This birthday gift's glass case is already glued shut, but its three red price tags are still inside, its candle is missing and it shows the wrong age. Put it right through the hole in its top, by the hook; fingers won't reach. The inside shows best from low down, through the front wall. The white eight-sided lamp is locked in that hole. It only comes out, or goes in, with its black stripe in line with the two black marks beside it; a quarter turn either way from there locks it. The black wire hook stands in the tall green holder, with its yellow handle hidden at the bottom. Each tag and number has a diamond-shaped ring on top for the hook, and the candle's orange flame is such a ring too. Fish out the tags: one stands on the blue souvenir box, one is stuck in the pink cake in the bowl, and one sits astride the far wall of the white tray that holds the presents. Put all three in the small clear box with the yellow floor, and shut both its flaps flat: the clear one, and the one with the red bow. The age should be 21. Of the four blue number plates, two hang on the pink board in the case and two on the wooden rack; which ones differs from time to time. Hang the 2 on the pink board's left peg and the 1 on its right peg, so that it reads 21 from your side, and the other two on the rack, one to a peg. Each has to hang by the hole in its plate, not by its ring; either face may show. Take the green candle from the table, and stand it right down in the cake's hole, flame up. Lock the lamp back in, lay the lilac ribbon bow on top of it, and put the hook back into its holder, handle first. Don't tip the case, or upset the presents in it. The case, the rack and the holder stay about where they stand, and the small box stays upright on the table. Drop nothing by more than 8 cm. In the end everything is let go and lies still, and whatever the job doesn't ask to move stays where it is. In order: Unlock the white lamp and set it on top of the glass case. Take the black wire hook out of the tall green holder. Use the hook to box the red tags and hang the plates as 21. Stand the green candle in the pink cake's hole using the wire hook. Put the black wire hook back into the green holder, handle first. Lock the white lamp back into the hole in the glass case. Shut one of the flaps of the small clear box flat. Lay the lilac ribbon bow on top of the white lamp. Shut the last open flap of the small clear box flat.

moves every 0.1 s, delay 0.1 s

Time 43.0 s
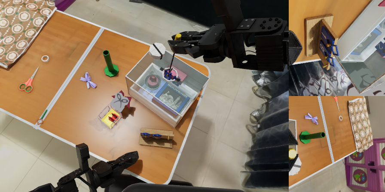C568 R521618342438561550563500578016e616593256 L492689269578542547560428465000e389616190

R498532501501499503490
R502524500503499505490
R509519494508500507490
R510518486510500508490
R507516487505500504490
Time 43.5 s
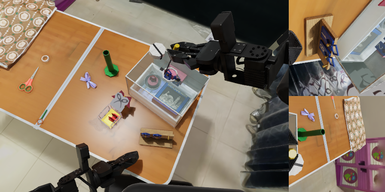C568 R522630343433549555563498578016e620603248 L493689269578542547560428465000e389616190

R501509493
R498500498
hold
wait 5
R500501498502499499490
R501501496504499499490
